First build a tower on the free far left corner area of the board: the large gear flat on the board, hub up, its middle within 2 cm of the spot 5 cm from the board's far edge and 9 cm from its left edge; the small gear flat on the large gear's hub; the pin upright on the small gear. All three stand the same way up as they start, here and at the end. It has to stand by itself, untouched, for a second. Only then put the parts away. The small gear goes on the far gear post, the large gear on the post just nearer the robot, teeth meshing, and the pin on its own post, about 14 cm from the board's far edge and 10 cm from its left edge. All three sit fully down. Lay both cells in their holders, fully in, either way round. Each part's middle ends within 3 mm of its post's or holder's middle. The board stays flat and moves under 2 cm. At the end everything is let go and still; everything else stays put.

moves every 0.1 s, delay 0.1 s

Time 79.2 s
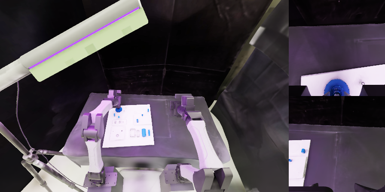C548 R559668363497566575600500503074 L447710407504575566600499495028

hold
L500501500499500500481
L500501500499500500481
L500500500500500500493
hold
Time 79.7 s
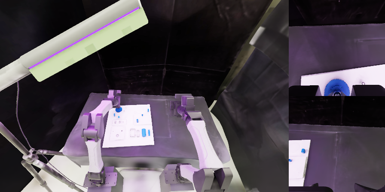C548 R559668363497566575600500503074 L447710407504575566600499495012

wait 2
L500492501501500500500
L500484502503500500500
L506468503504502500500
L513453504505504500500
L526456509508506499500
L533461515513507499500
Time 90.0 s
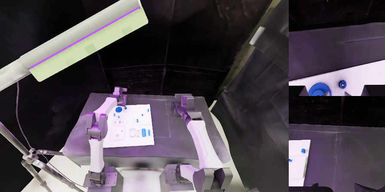C548 R559668363497566575600500503074 L457705408509577563599498488030

L475499486501496500500
L479503486500497500500
L483500488500497500500
L488496491502498500516
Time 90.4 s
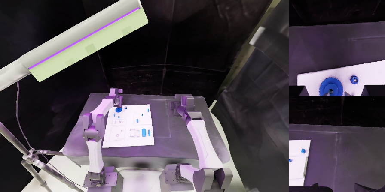C548 R559668363497566575600500503074 L450708405505578562600499493030

L492493494504499500516
L494494494503499500507
L494495494
L493496495
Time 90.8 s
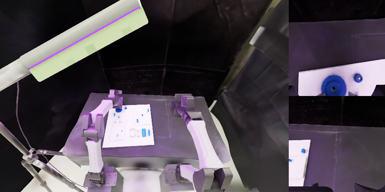C548 R559668363497566575600500503074 L448710404505578562600499494046

L493497495
L493496495
L494494495
L495492496
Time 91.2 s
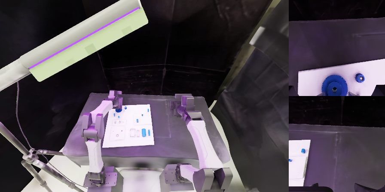C548 R559668363497566575600500503074 L448712404505578562600499494046

L495492495
L495493495
L495492495
L496491497
L498490499
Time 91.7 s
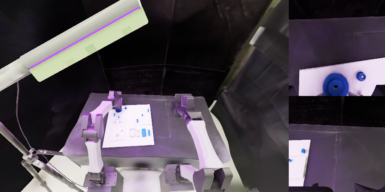C548 R559668363497566575600500503074 L447712403504578562600499494046

L500493500
hold
L500503499
L500504499
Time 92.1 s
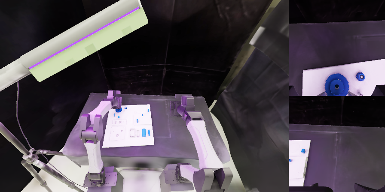C548 R559668363497566575600500503074 L446709403504577564600499495046

L500503500
hold
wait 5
L500504503501499500500
L500507506
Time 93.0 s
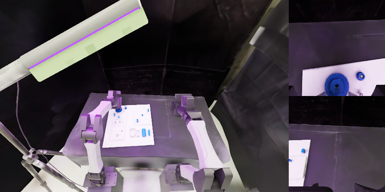C548 R559668363497566575600500503074 L446709403504576564600499495046

L500511506501499500500
L500515505
L500517502
L500522500497499501500
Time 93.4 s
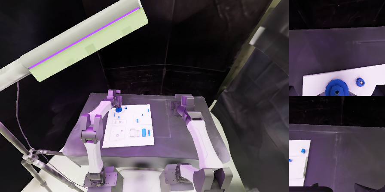C548 R559668363497566575600500503074 L447708406505573568600499494046

L500522501497499501500
L500521500496499500500
L500523497495499500500
L500523498495499501500
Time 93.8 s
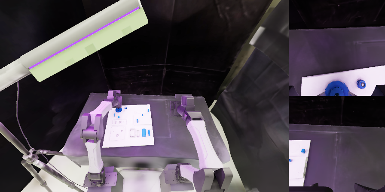C548 R559668363497566575600500503074 L447709407505573568600499494046

L500520498496499501500
L500520498496499501500
L500517498496499500500
L500517497496499500500
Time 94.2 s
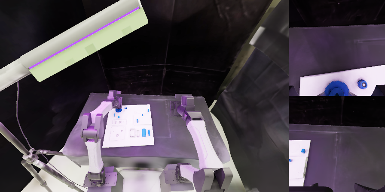C548 R559668363497566575600500503074 L447711407505573568600499494046

L500516497496499501500
L500516497496499501500
L499516497496499501500
L500516497496499500500
L500513498497500500500
L500507498
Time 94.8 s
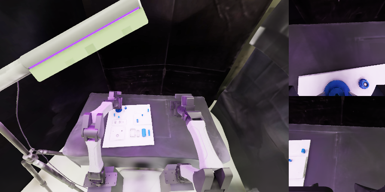C548 R559668363497566575600500503074 L447714407504575566600499494046

L500502499
hold
hold
L500500499500500500479
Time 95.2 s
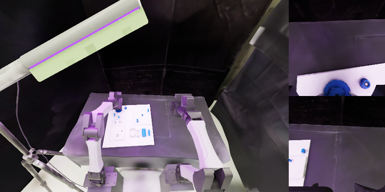C548 R559668363497566575600500503074 L447715406504575565600499494046

L500500499500500500479
L500500499500500500492
L500500499500500500495
L500500499500500500494
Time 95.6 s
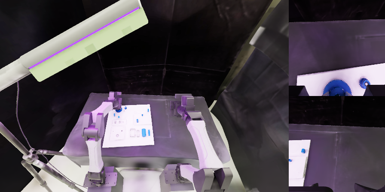C548 R559668363497566575600500503074 L447715406504575565600499495030

L500500499500500500494
L500492500502500500505
L500484501503500500500
L501470501504501500500
L502456501504502500500
L512441497507504499500
L524427500512506499500
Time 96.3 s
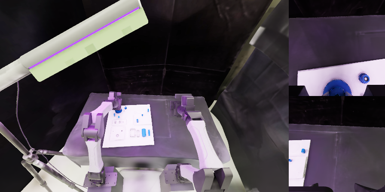C548 R559668363497566575600500503074 L446715403504578562600499495031

L522432505514505499500
L527451503513506499500
L527473500510506499500
L524488495507505499500
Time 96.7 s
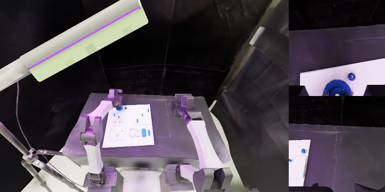C548 R559668363497566575600500503074 L451703403507573568600499491031

L522494492505504499500
L519489495505503499500
L514484499506503499500
L511481502507502499500
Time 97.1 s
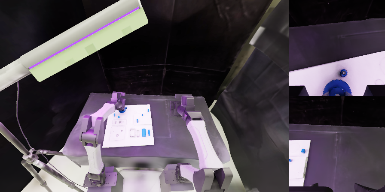C548 R559668363497566575600500503074 L457708400510573567599499486031

L509482503507501499500
L508484503506501499500
L508485503506501499500
L508486503506501499500
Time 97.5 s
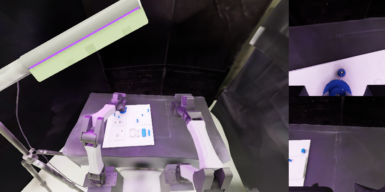C548 R559668363497566575600500503074 L458710400511572568599499486031

L508484502505501499500
L508482502505501499500
L507482503505501499500
L507482503505501499500
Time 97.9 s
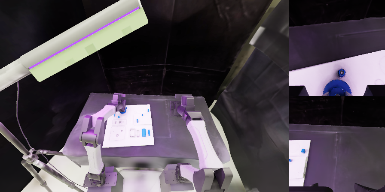C548 R559668363497566575600500503074 L458710400511571569599499486031

L507482502505501499500
L507481502504501499500
L506482503504501499500
L504484504504500499500
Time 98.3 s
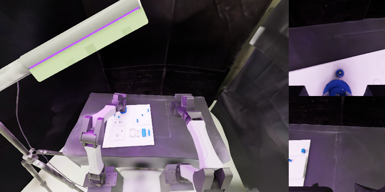C548 R559668363497566575600500503074 L459709399512570570599499485031

L502489504
L501494503
L501496503
L500497503
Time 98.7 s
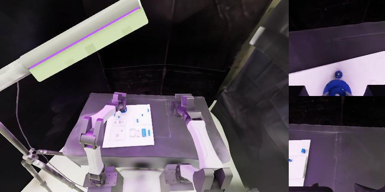C548 R559668363497566575600500503074 L459707400512569571599499485031

L500497503
L500497503
L500497503
L500497503
L500497502
L500498502
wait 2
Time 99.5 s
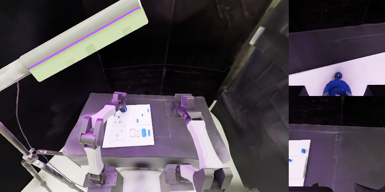C548 R559668363497566575600500503074 L460706400512568572599498485031

hold
L500502499
L500502499
L500502499
L501502499
L501505499499500500500
L501508499498500500500
L500512499497500501500
L499514499496500501500
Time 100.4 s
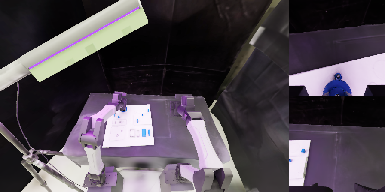C548 R559668363497566575600500503074 L460705401512568572599499485031

L499515498496500501500
L499517498496500501500
L499521497495500501500
L499523497494500501500
L499525498494501501500
L500525498494501501500
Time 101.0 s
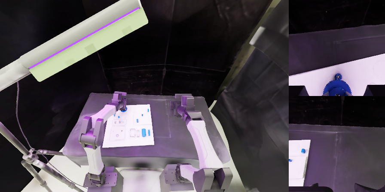C548 R559668363497566575600500503074 L460705401512568572599499485031

L500524498494501501500
L500521498495501501500
L500519498495501501500
L499518498495500501500
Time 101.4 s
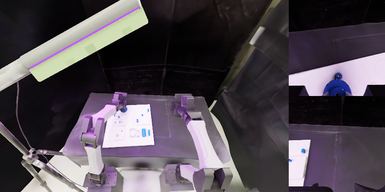C548 R559668363497566575600500503074 L460707401512569571599499485031

L500518498496500501500
L499519497495501501500
L499519497495501501500
L499517497496501501500
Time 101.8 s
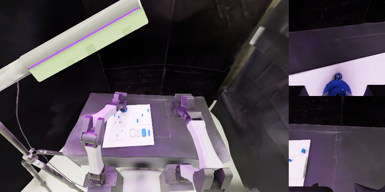C548 R559668363497566575600500503074 L460709401511570570599499485031

L499510498
L500503499
L500502499
hold
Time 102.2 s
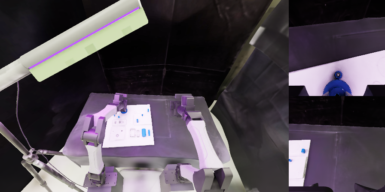C548 R559668363497566575600500503074 L460711401511571569599499485031

L500502499
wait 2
L500502499499501500500
L500502499498502500500
L499503500498503500500
L500503500497503500500
L501504500497502500500
L502505500497501500500
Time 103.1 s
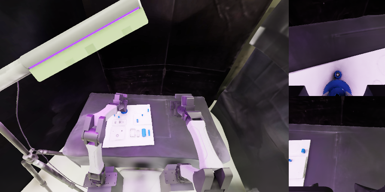C548 R559668363497566575600500503074 L460712401512573567598500483031

L502506500497501500500
L501506500497501499500
L500504500
L501503500498500499500
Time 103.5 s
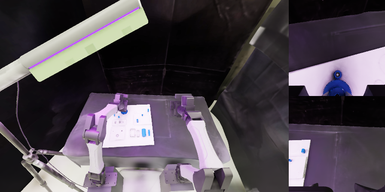C548 R559668363497566575600500503074 L460714401512575565598500482031

L502502499
L502501499
hold
hold
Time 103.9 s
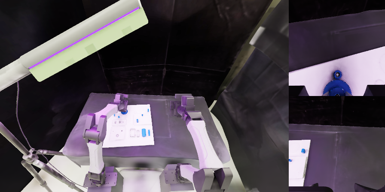C548 R559668363497566575600500503074 L460715401512575565598500482031

L500500499499500499516
L501500499499500499516
L501500500499500499510
L501498502
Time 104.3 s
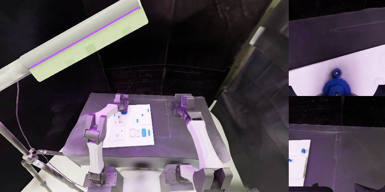C548 R559668363497566575600500503074 L460715400512576563598500481047

L501497503
L500497502
L500498502
L500491502502500500500
